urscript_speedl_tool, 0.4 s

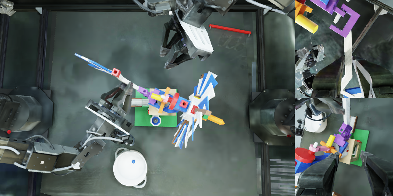R 37 419 132, -49 74 -46, -20 42 88, 32. L -62 469 77, 53 20 82, -75 57 34, 11. Camera 694, -2 100 9, 100 2 0

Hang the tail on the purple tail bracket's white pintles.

speedl(in_tool([0.000, 0.000, 0.000, 0.00, 0.00, 0.00]), a=5) # right
rq_move(117) # right
speedl(in_tool([0.004, -0.006, 0.001, 0.00, 0.00, 0.00]), a=5) # left
rq_move(255) # left
